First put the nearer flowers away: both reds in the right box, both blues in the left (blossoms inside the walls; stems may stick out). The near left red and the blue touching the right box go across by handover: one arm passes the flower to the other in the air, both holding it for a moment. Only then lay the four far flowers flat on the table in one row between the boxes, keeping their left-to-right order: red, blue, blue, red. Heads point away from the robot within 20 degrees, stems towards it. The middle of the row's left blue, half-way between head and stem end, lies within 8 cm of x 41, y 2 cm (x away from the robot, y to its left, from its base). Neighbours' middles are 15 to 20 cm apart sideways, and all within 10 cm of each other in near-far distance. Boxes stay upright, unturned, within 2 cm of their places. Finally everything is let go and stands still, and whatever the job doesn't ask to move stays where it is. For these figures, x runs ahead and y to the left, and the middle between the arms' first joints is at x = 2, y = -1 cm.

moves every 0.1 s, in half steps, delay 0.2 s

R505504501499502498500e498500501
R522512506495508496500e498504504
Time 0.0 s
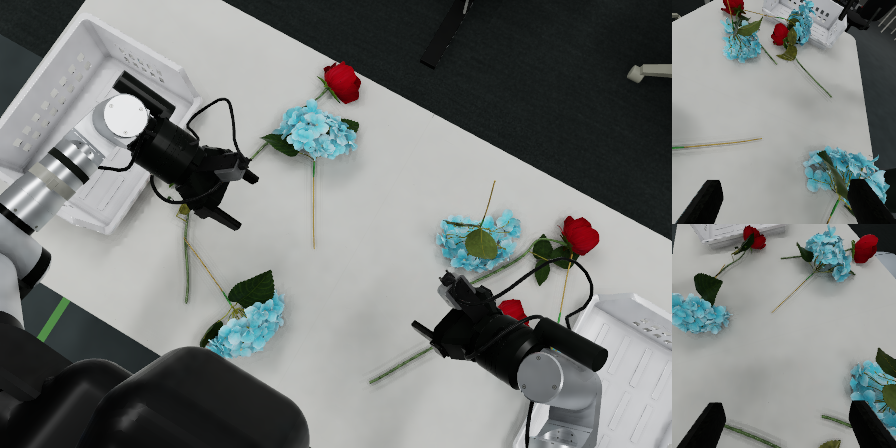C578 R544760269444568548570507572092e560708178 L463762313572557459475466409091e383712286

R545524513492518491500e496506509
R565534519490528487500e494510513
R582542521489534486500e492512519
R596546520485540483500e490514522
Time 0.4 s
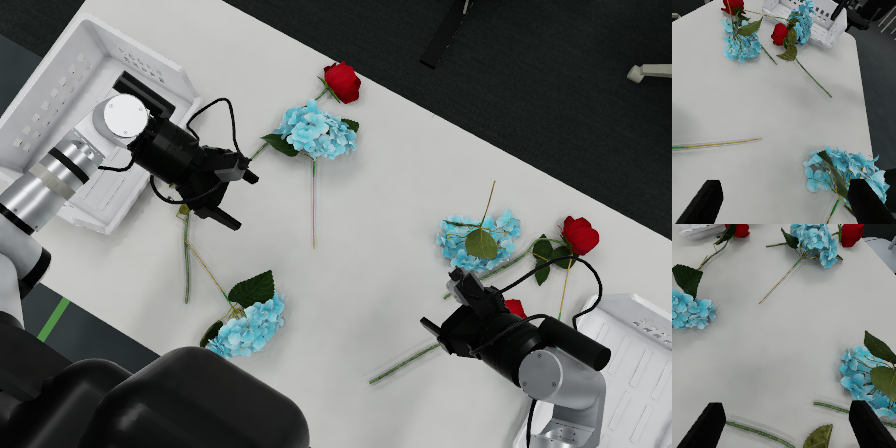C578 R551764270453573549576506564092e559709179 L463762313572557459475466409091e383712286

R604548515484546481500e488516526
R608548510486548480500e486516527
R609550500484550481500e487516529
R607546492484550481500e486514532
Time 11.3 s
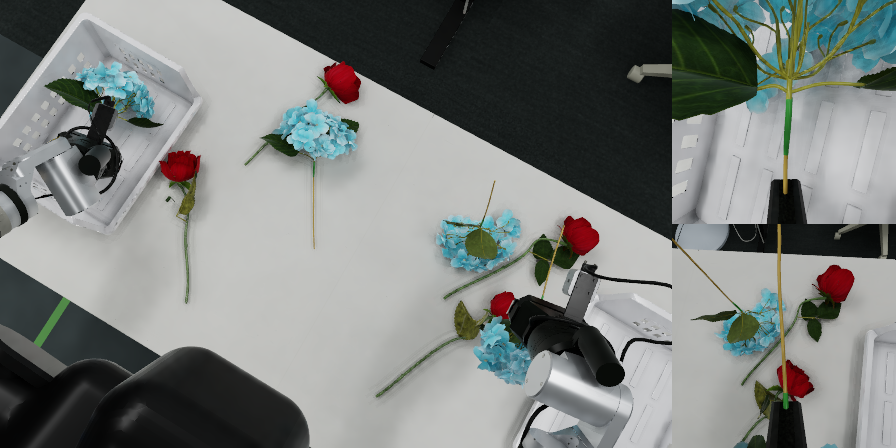C578 R588761268511585551593509465000e550720182 L379799352482586548590534472000e365704278

L503526501
L504520502
L504516502
L503508501502500499526
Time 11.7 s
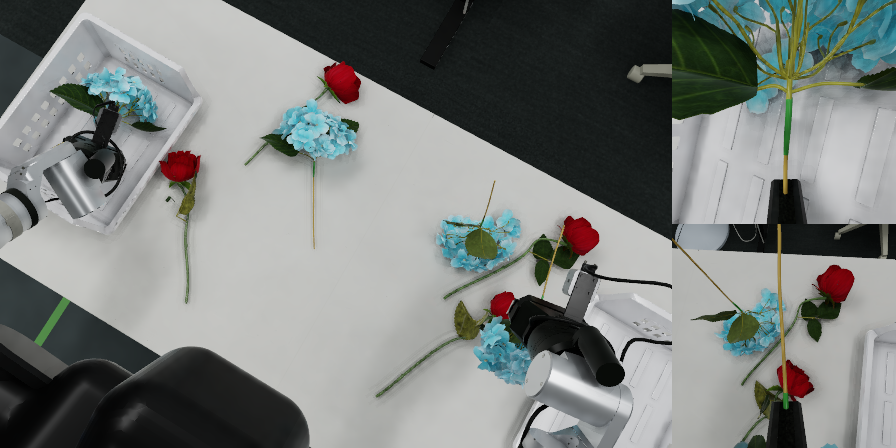C578 R588761268511585551593509465001e550720182 L379805352482586548590534473000e368708278

L503502501502500499526
L500500500500500500518
hold
hold
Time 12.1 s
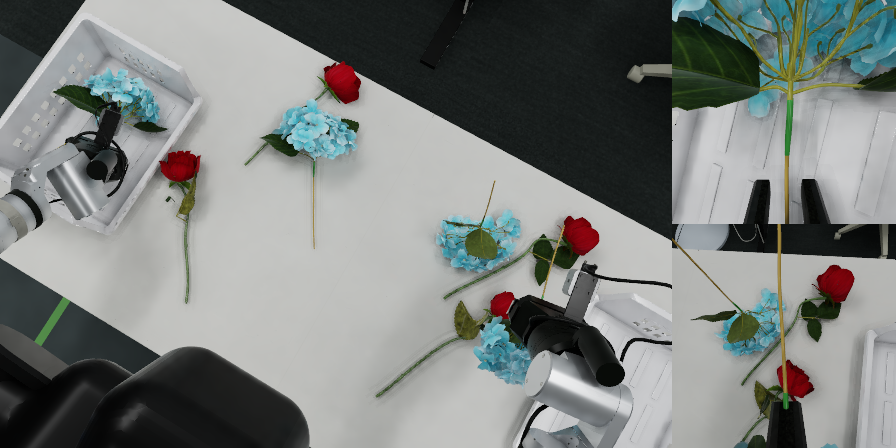C578 R588761268511585551593509465001e550720182 L380806352483586549590534473024e369709278

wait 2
L502486496
L503472493
L502448487500500500520
L500434484500500500520
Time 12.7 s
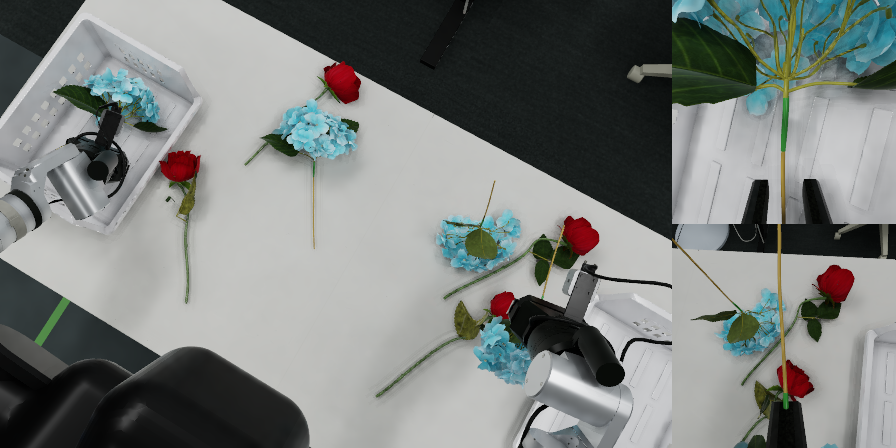C578 R588761268511585551593509465001e550720182 L380804352483586548590534473025e367707278

L518414480491500489511
L537400476482496478500
L543388482480496475500
L543390482480496475500
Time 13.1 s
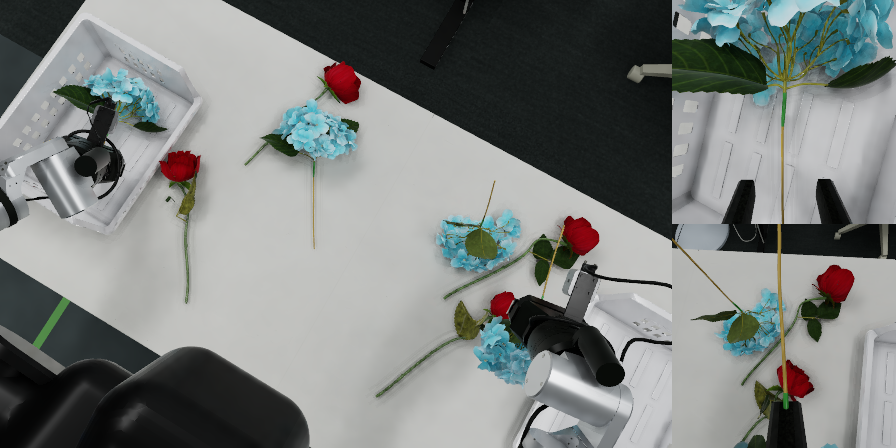C578 R588761268511585551593509465001e550720182 L384791347488589543593526473045e360696278

L521434492489498486500
L501476502
L495500499
L498498501
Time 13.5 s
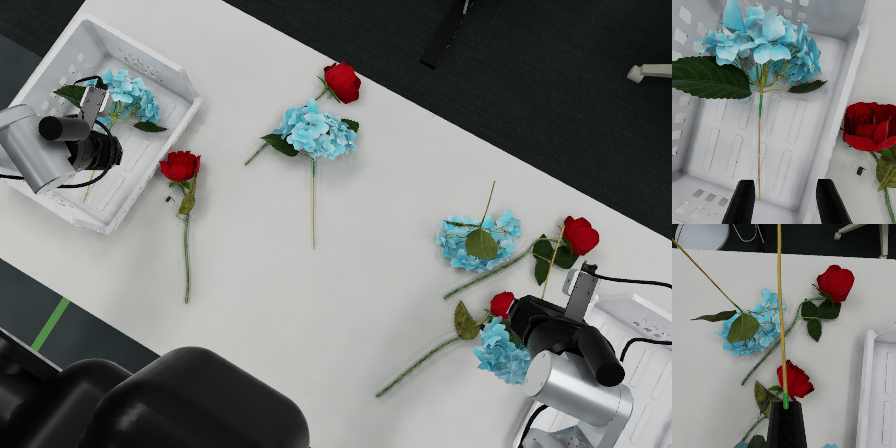C578 R588761268511585551593509465001e550720182 L391774344500594533596509473045e355681281

hold
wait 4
R459516513505496509500e488510496
R350548541518490534500e460530480
R209566559530484570500e424552462
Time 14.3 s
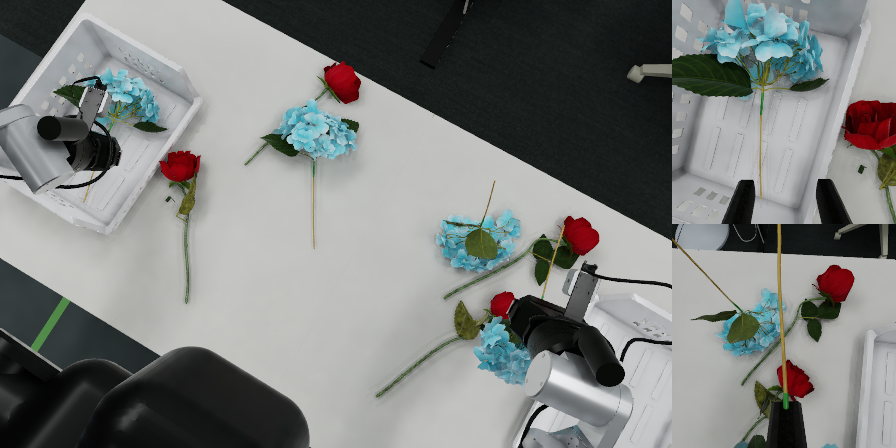C578 R587761269510585552593510465001e548721182 L391774344500594533596509473045e355680281

R285546530519488551500e441536472
R255512516520492565500e427536464
R189460521528500597500e405538454
R266472502515496572500e426528470
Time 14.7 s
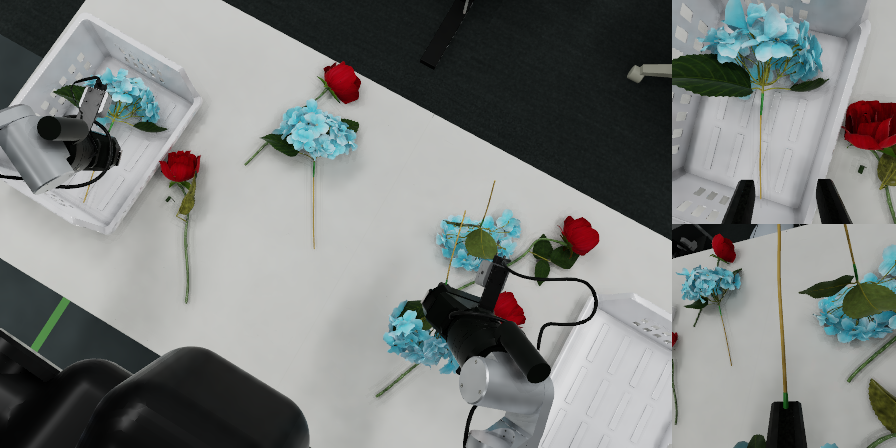C578 R544769277476572565584548477001e538727176 L391774344500594533596509473045e355680281

R338450494511502557500e440516473
R372440500510506552500e449510477
R414466496505498532500e465508488
R486494499501500506500
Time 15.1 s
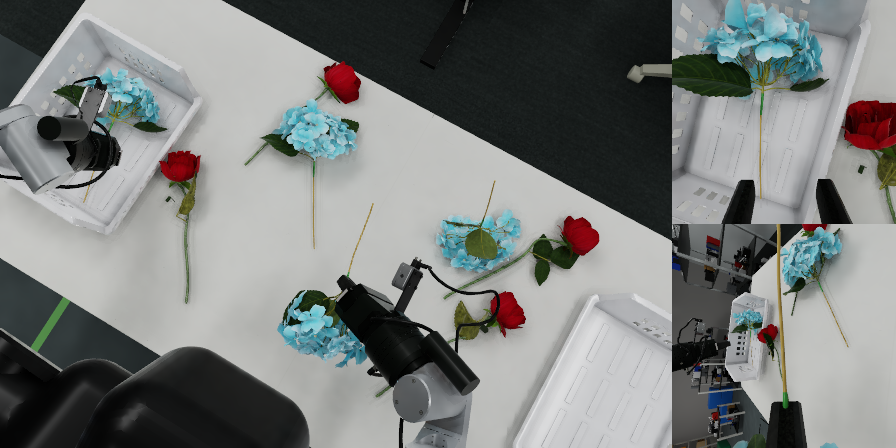C578 R495758279444539573544589486001e525732170 L391774344500594533596509473045e355680281

hold
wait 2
L512506493496500498500e503508501
L551520476489498486500e509530499
L610534453477498469500e518560499
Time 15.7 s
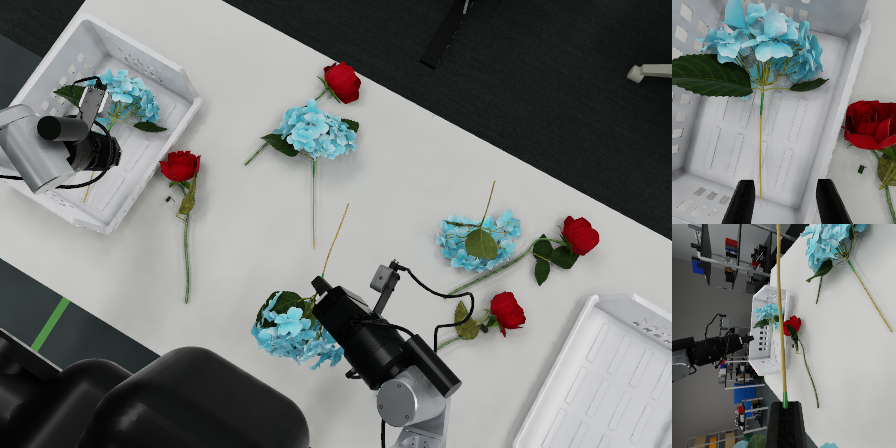C578 R494757279443538573542590487001e521733169 L391774344500594533596509473045e355681281

L668536430468502454500e533586497
L719520414461506442500e550602498
L755490397456512431500e570608500
L773452388455522424500e587604502
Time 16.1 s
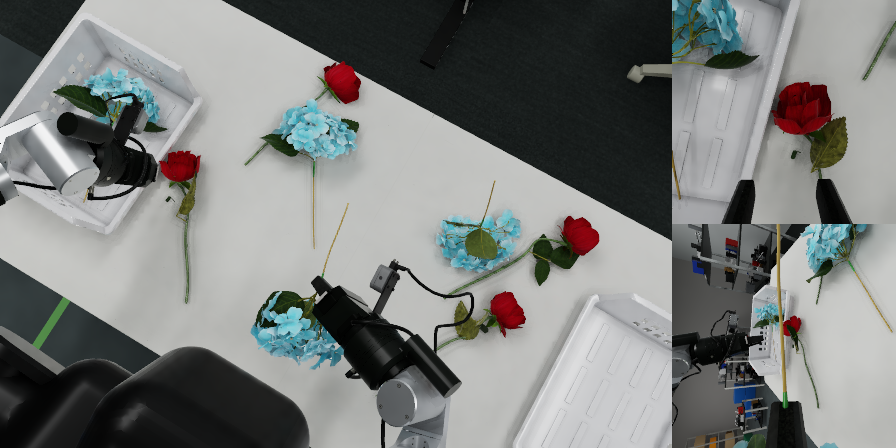C578 R493757279443537573542590487001e521733169 L416780332523596514595481473045e360693281

L765416381458528425500e599594502
L739388385464530428500e603578501
L696378395469530437500e597560498
L641392416477524451500e581542498
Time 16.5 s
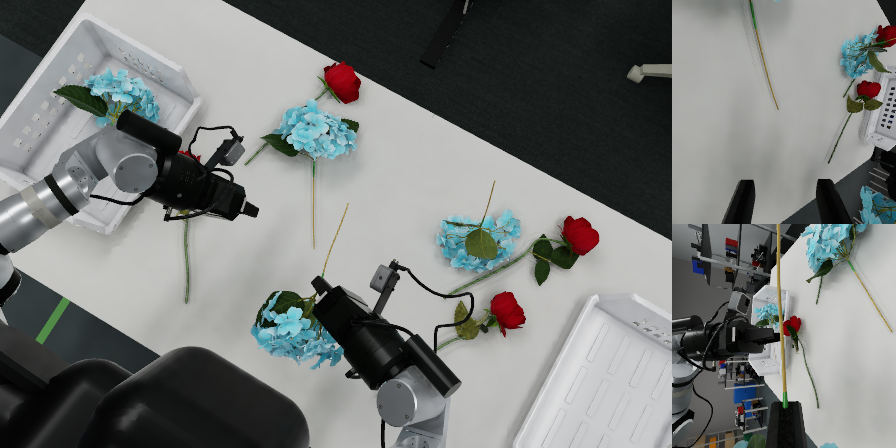C578 R493757279443537573542590487001e521733169 L467769308567571479567430475045e376712281

L583428448488516468500e550524498
L534470479495506487500e523510500
L510492497
hold
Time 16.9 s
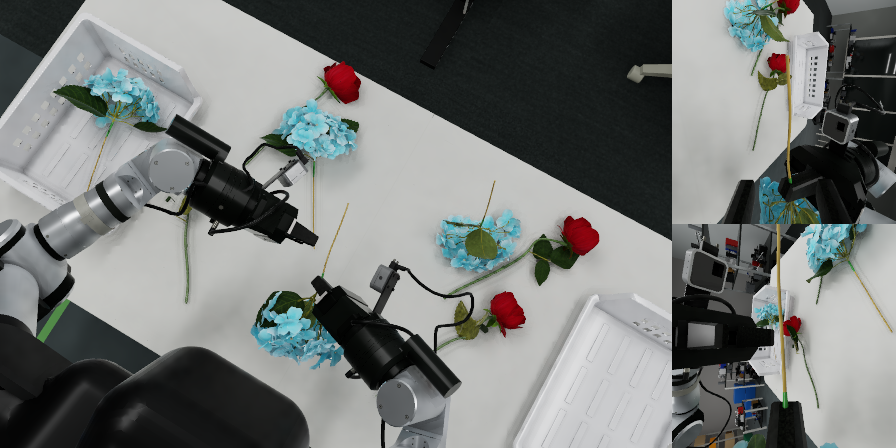C578 R493757279443537573542590487001e521733169 L492751294580544460539410478045e389720280

hold
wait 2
L511506496502502499495
L520512490502502499495
L525514487
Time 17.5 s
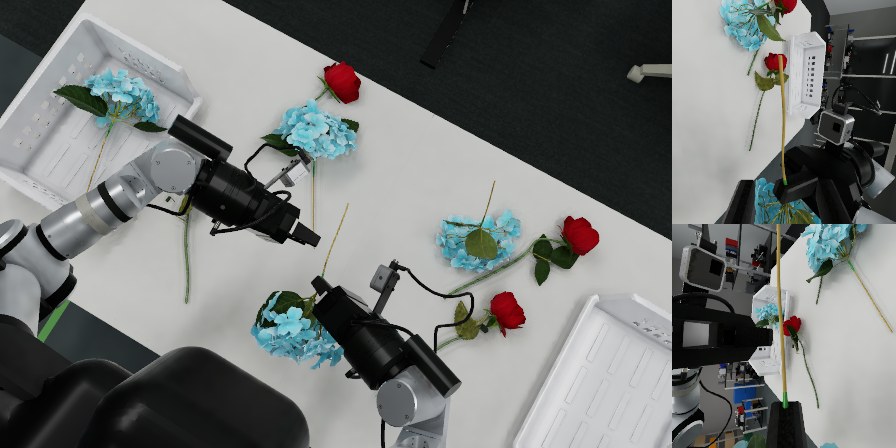C578 R493757279443537573542590487001e521733169 L493751294580544460539410478044e391720280

L523512488
L523512488502500499493
Re512496497 L523514488502500499493
Re515496498 L523514488
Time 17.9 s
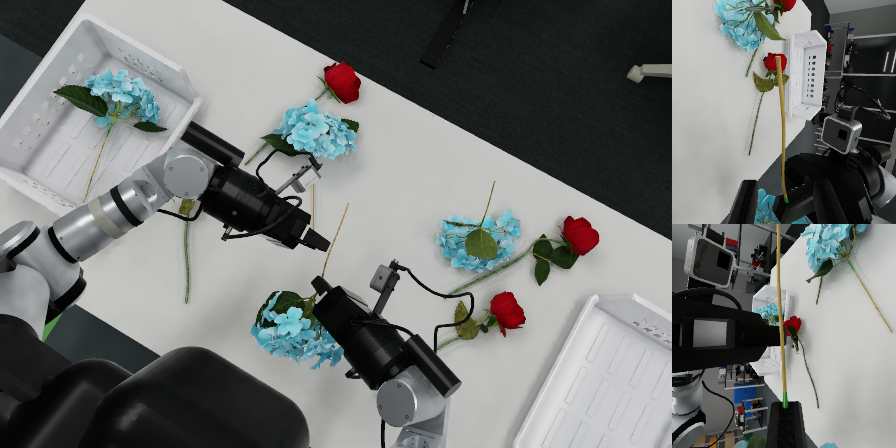C578 R494757279443537573542590487001e522733169 L497754292580544460538410477038e394722280

L522512489
L520510490500502500494
L518510491500502500494
L510506494502500499468
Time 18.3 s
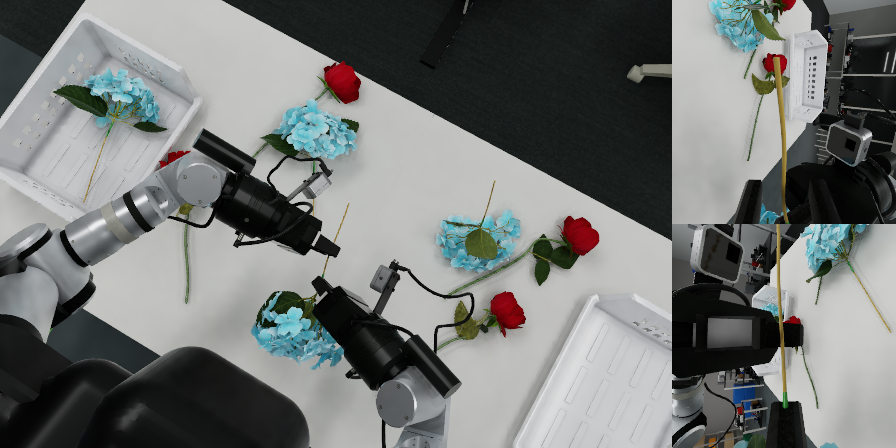C578 R494757279443538573542590487001e523732168 L501756290580544460538410477033e397723279

L504502495502500499471
L499502498500500500485
hold
hold
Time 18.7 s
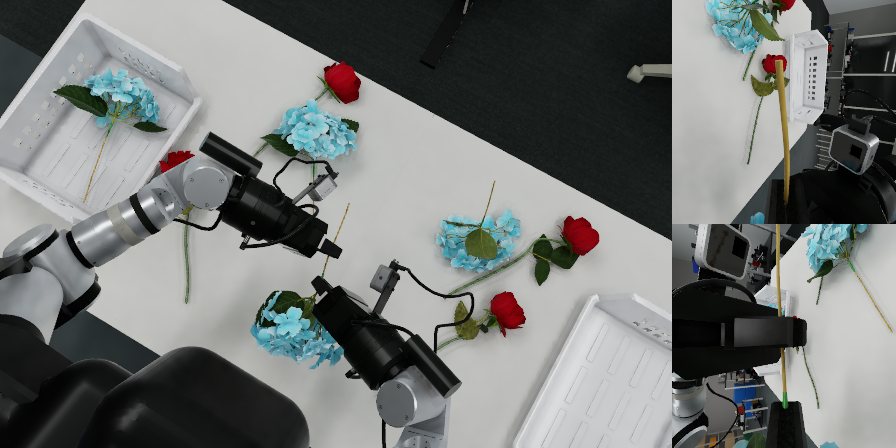C578 R494757279443537573542590487001e523732169 L503757289580544460538410476002e398723279

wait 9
R501502502500500500526
R500502500500500500526
R500500500500500500518
hold
hold
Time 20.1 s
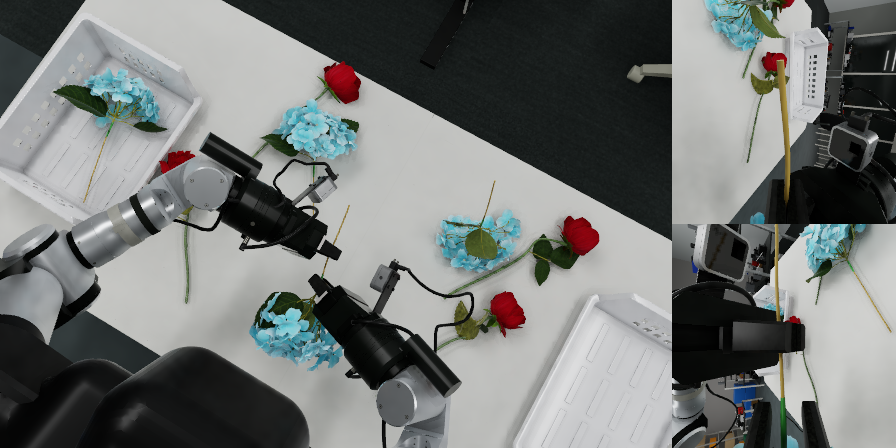C578 R494758279443538573542590487025e523732169 L503757289580544460538410477002e398723279

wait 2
R509490492500500500505 L491492508
R519482484500500500505 L480482514
R533470473500500500511 L463470524
R541462464498500501509 L453462530
